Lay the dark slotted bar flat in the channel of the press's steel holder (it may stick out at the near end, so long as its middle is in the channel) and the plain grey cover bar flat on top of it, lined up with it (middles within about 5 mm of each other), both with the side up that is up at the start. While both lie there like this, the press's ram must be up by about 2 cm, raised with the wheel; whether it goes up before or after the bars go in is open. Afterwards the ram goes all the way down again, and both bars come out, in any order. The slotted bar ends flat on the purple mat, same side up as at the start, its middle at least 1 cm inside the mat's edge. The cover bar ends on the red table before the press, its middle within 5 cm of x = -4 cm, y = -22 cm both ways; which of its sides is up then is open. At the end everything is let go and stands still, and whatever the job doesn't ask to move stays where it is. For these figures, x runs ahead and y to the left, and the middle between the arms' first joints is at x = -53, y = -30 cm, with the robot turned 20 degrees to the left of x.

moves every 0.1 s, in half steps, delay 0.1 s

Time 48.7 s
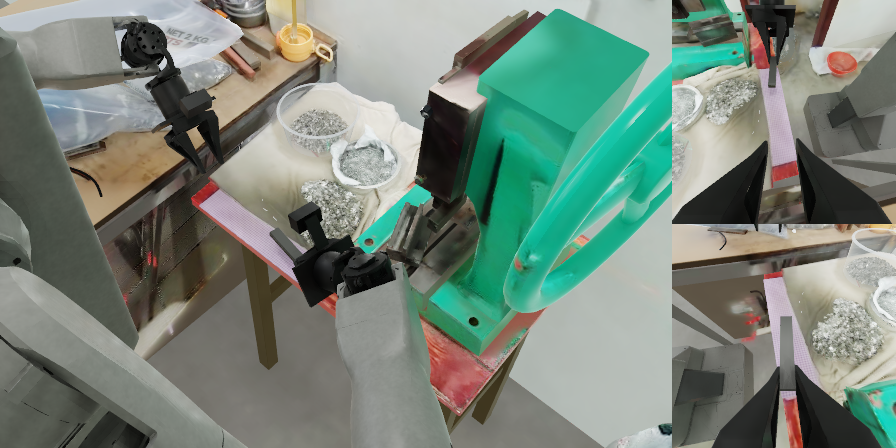C553 R492741415452565559578501562017e523683276 L456726450548565441422500437033e329682441

R497526514501494501490
R497522508
R497518508e487514507
R496508507e487512504
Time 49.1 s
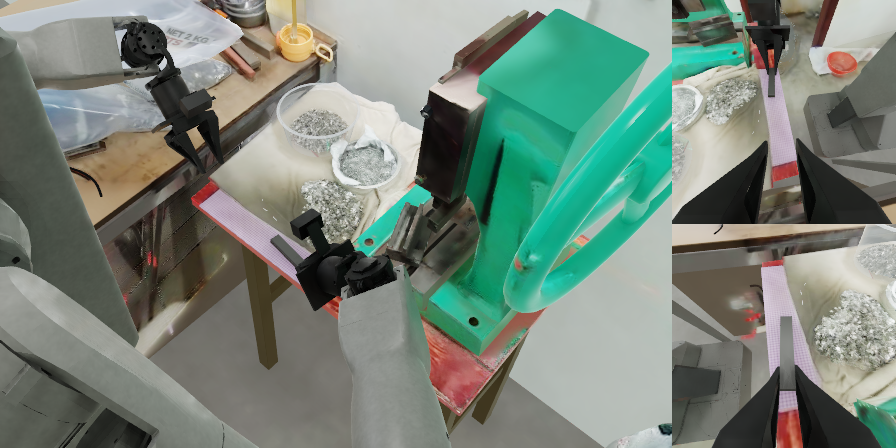C553 R492748417450565557576501565017e522685280 L456726450548565441422500437033e329682441

R496504507
R493506501
R493504501501500501518
R494502500501500501518
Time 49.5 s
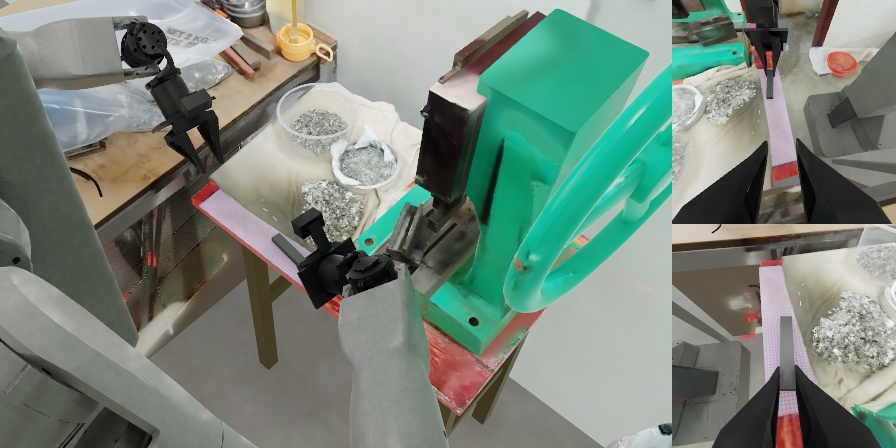C553 R492748418450565558576500565017e521686281 L456726450548565441422500437033e329682441

R494502500501500501515
R494502500
R496502501
R496502498
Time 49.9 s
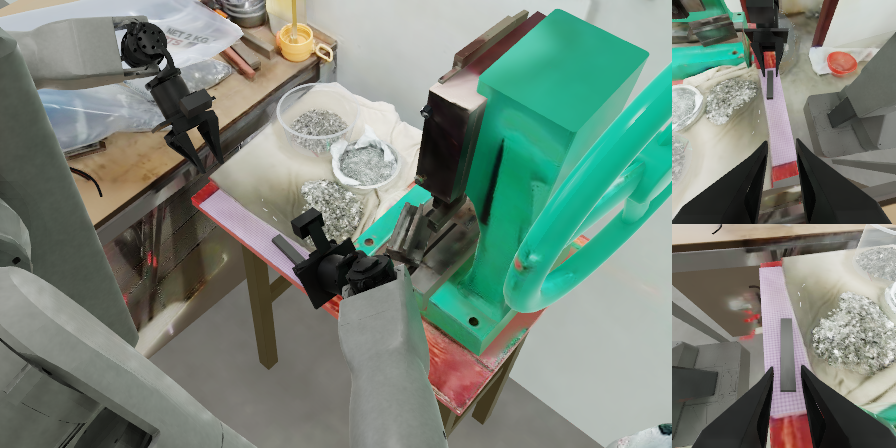C553 R492748418450564558576500565032e521686281 L456726450548565441422500437033e329682441

hold
R494498503
R491496508
R491496508
R493500510
R495504510
R497506508
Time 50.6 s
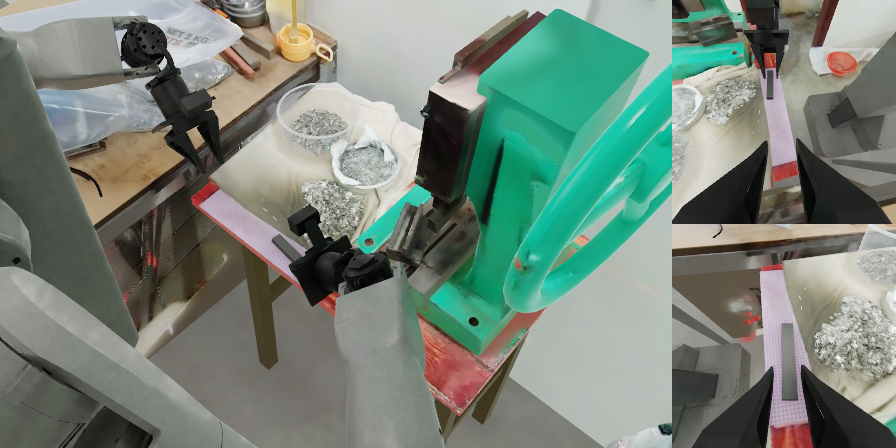C553 R491748420450564558576500565032e520687282 L456726450548565441422500437033e329682441

R498504504
R500504503
R501504501
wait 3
R500504500
R499504501
R503498503
R504490504
R505486506
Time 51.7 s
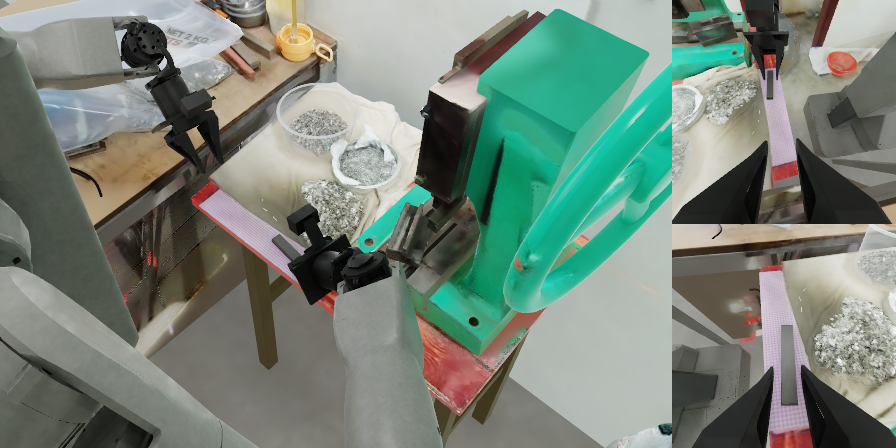C553 R490748420450564558576500565032e520688283 L456726450548565441422500437033e329682441

R505482506
R505484506
R503488503
R501492501
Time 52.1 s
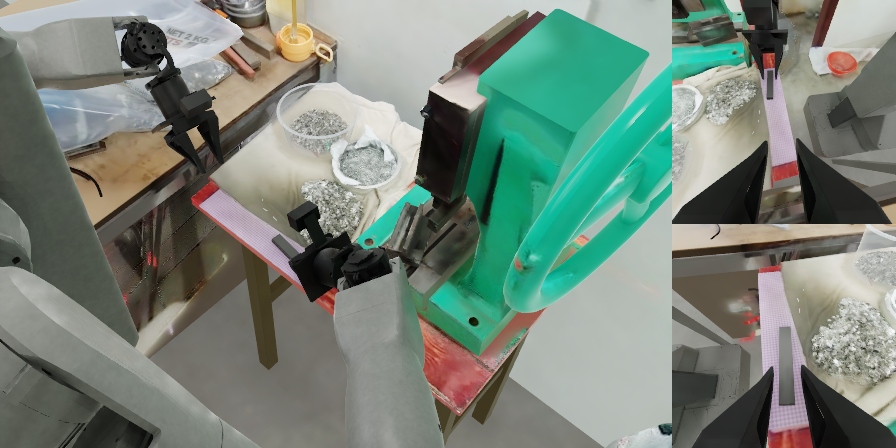C553 R490747421450564558576500565032e520687283 L456726450548565441422500437033e329682441

R501494501
R501494501
R503496500
R501496501
hold
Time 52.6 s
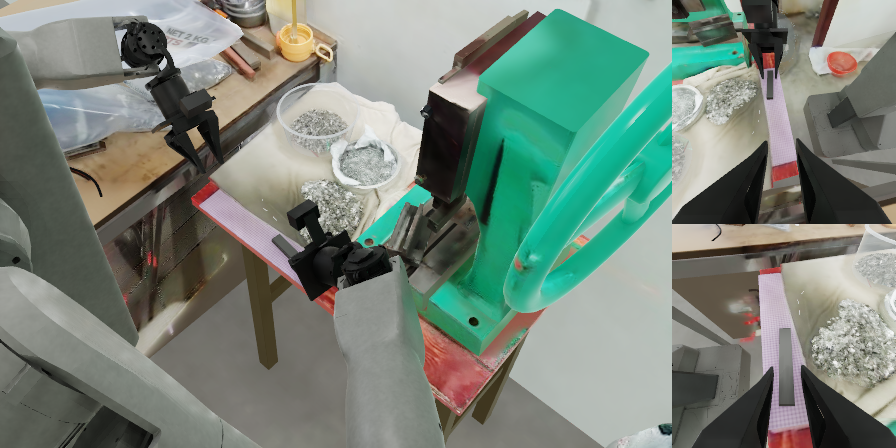C553 R490747421450564558576500565032e520687283 L456726450548565441422500437033e329682441

hold
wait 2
R501500501500500500477
R500500500500500500477
R500500500500500500488
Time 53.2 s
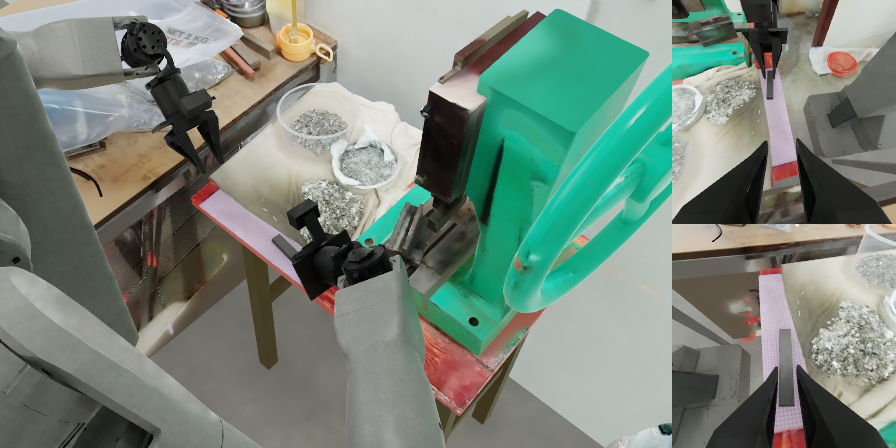C553 R490746421449564558576501565019e521687283 L456726450548565441422500437033e329682441

R503500500500500500494
R503500500500500500494
R501500501500500500494
R501492501500500500504
R501486499
R510484490
R513484485
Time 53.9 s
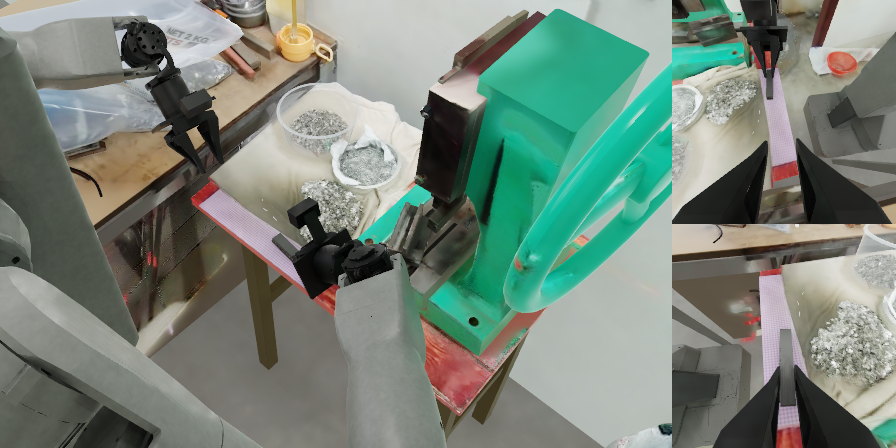C553 R491745421450564558576501565016e521687283 L456726450548565441422500437033e329682441

R516490482
R512492483
R506496486
R503498486
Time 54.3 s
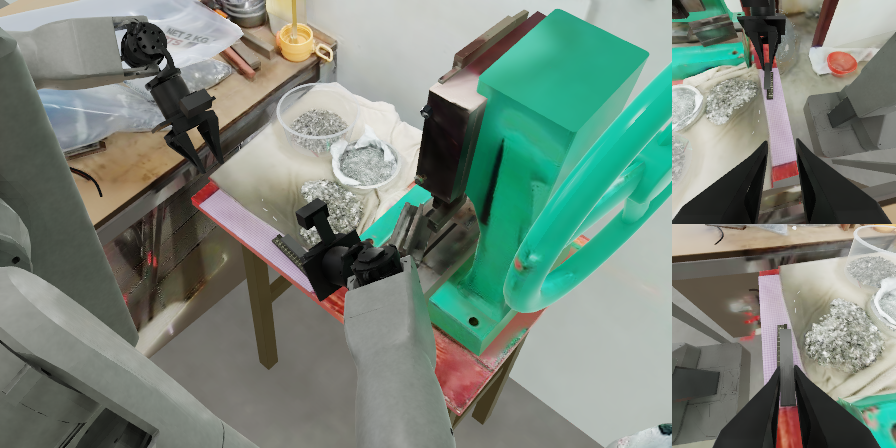C553 R494743418450564558576500565016e523684281 L456726450548565441422500437033e329682441

R506498486
R506498486
R505500487
R499500490
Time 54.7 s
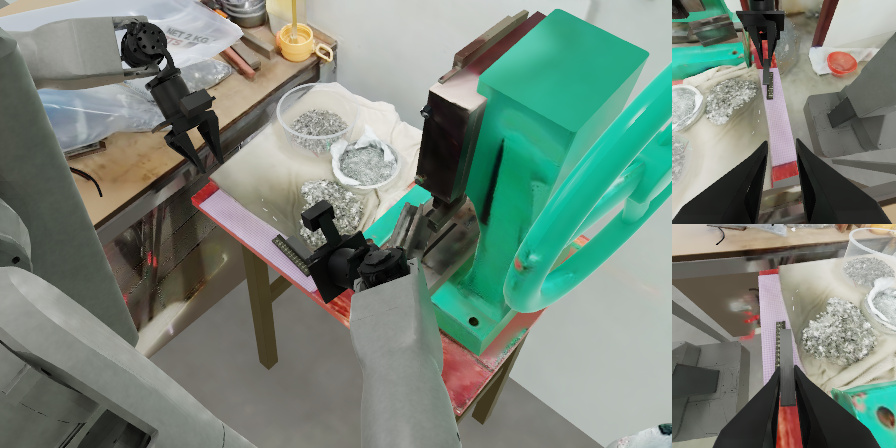C553 R496742417450564558576500565016e524683279 L456726450548565441422500437033e329682441

R495502494
R494500497
R494500497
R494500497
R496502498
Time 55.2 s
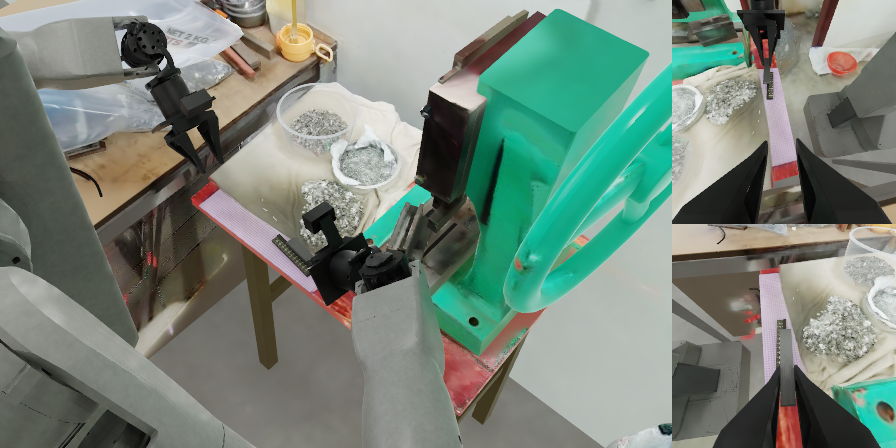C553 R496742416450564558576500565016e524683278 L456726450548565441422500437033e329682441

hold
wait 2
R504502496500504500500
R507500493500508500500
R519502485500516500500
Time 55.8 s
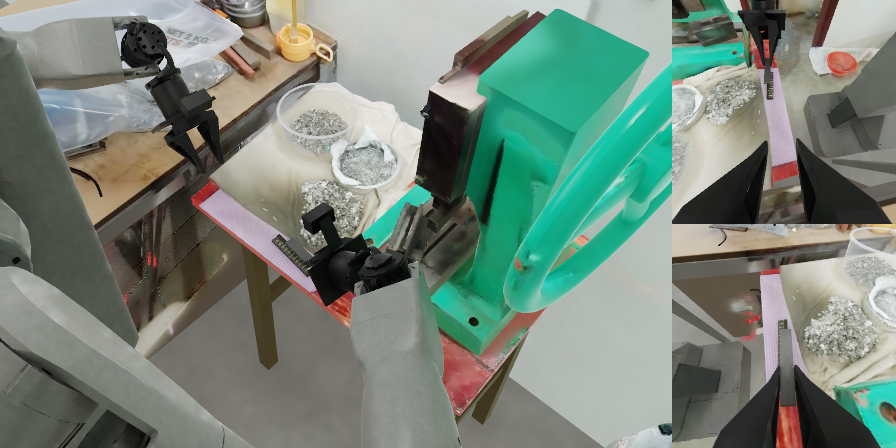C553 R496742416450564559577500564016e523683277 L456726450548565441422500437033e329682441

R525504477500522500500
R532508467499530499500
R534510460497532500500
R534510457497534500500
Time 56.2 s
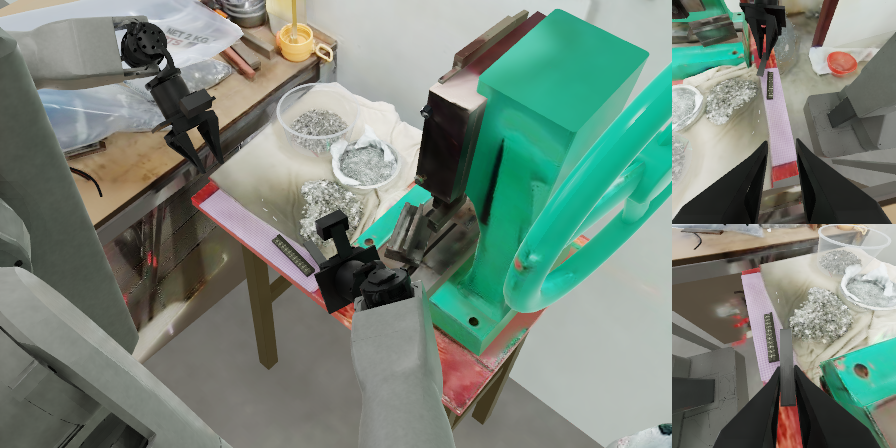C553 R503741412462563567587499550016e521682270 L456726450548565441422500437033e329682441

R534510460497534500500
R517508471499520501500
R509512475499516501500
R519510479500518500500
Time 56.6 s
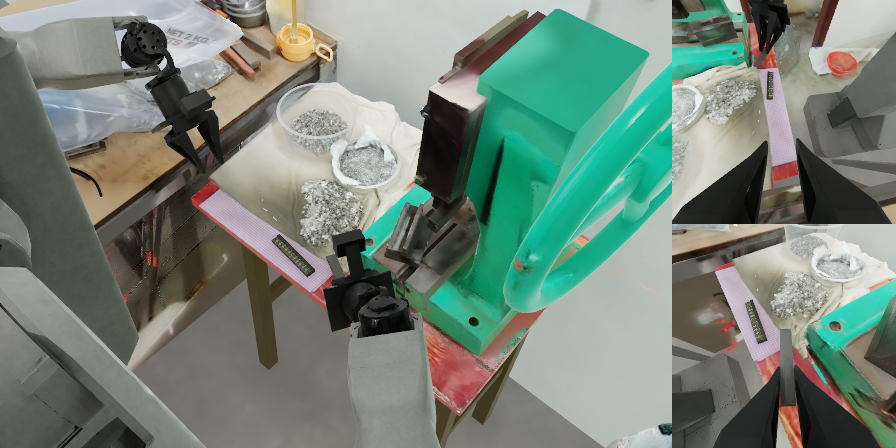C553 R509743406476564573595500531016e518680261 L456726450548565441422500437033e329682441

R519504485500516500500
R509512483497510500500
R507516488499508499500
R507512493500508500500e483510491
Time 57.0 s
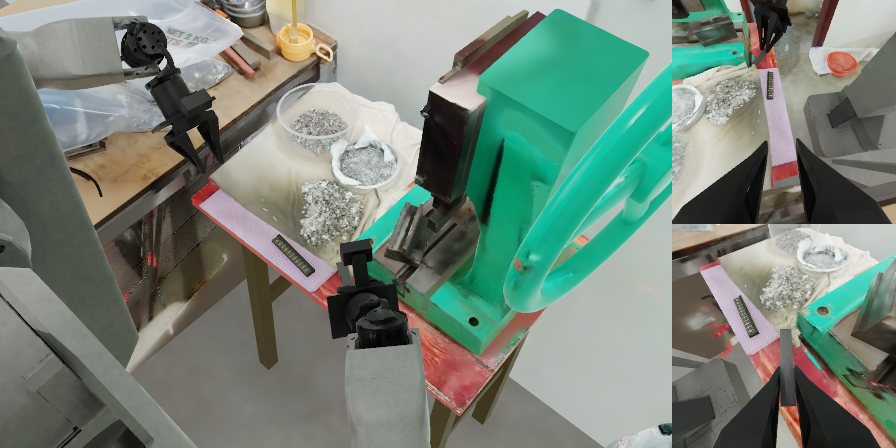C553 R512745403483564575598501522016e516680258 L456726450548565441422500437033e329682441

R507514496e485510495
R500518497
R496518498
R497512500
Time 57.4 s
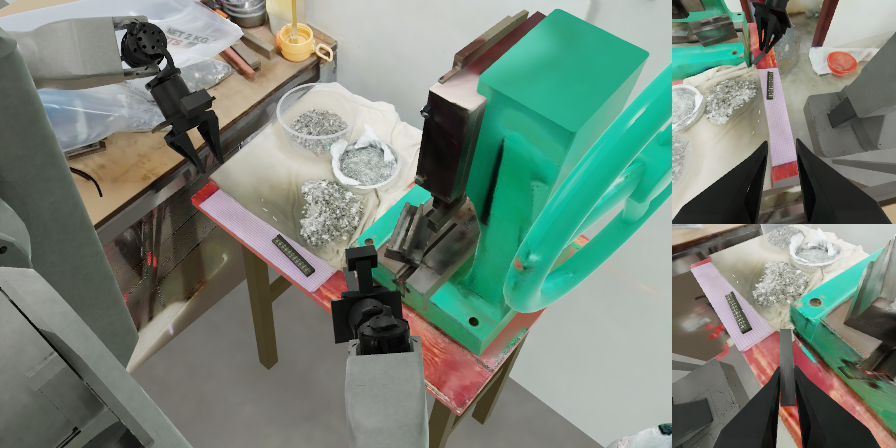C553 R513746403485564576598501519016e514681257 L456726450548565441422500437033e329682441

R499510501
R499508501
R497506500
hold
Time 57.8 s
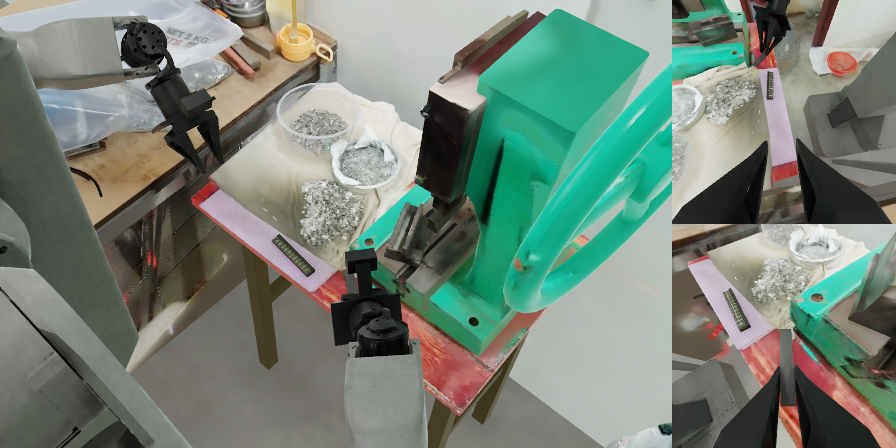C553 R513748403485564575598501519016e514682257 L456726450548565441422500437033e329682441

hold
hold
R499502501501500499518
R499502501500500500518
R497502500500500500513
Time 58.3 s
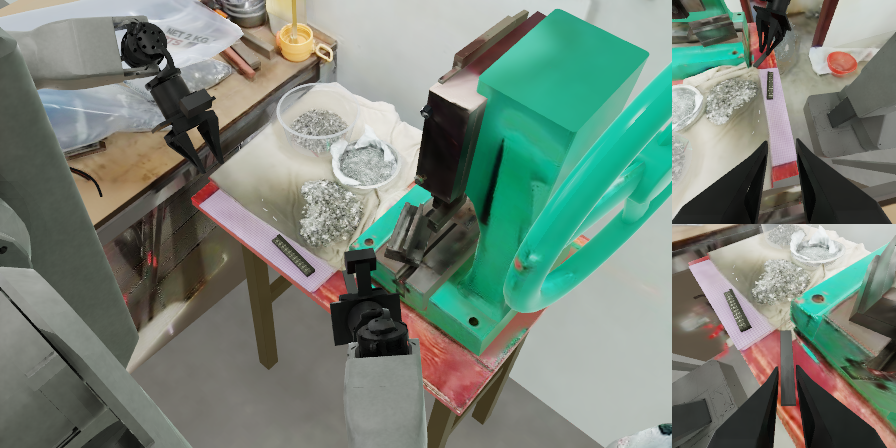C553 R513748403485563576598500519026e514682257 L456726450548565441422500437033e329682441

hold
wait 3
R501494499
R500488497
R500470489
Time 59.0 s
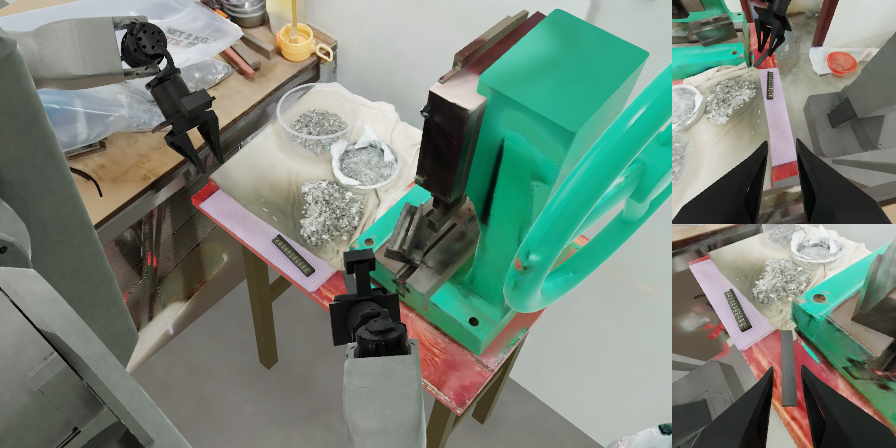C553 R513748403485564576598500519033e514682257 L456726450548565441422500437033e329682441

R496456481
R498440466
R496432455
R488438449
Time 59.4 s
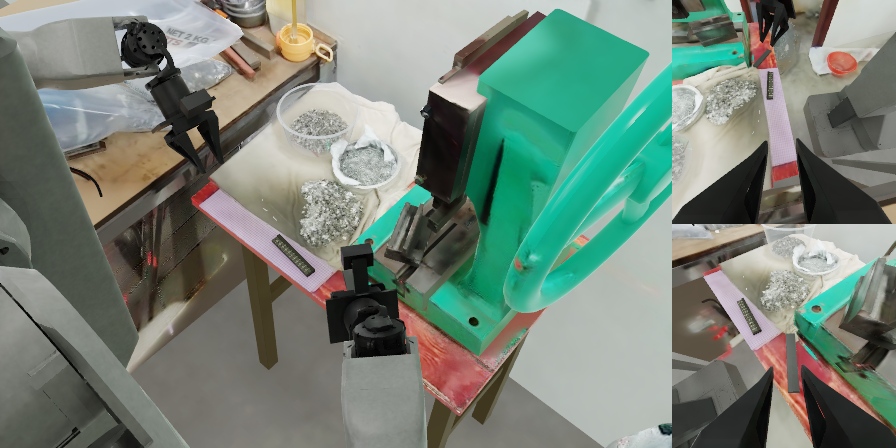C553 R511739399485563576598501519033e516677252 L456726450548565441422500437033e329682441

R486448450
R487466463
R492476474
R500488489
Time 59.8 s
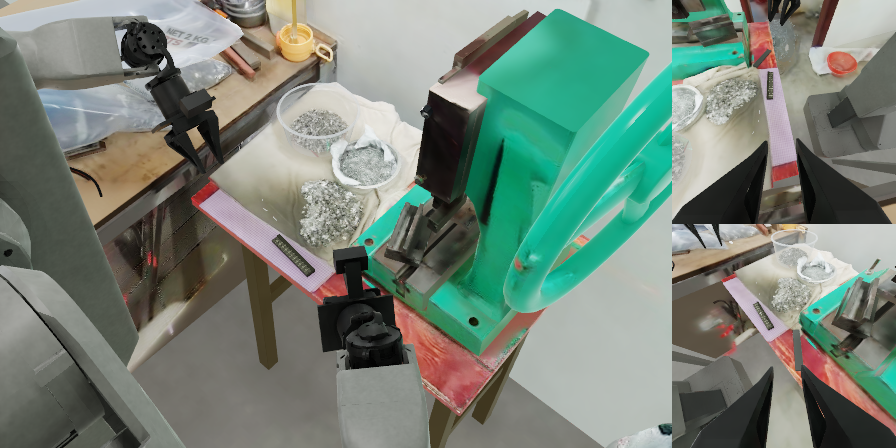C553 R509730391485563576598500519033e518667244 L456726450548565441422500437033e329682441

R502494496
R500494500
R500496500
R501494501e494506500
R501496501
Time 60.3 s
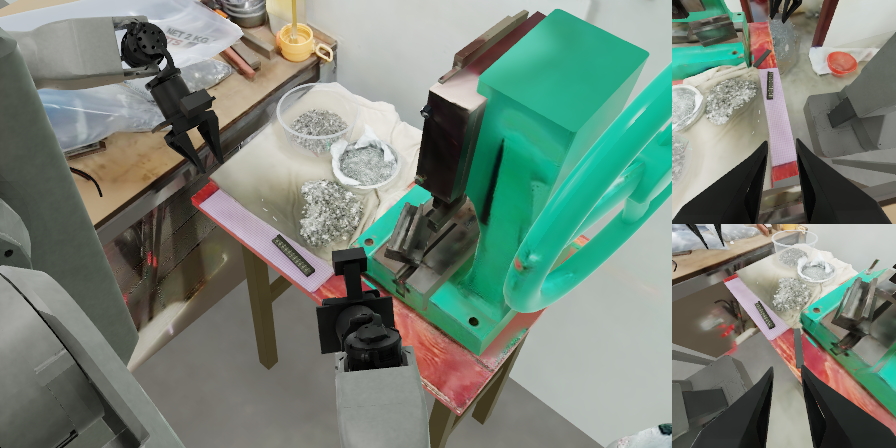C553 R509729390485564576598500519033e519666243 L456726450548565441422500437033e329682441

hold
R493502501
hold
hold
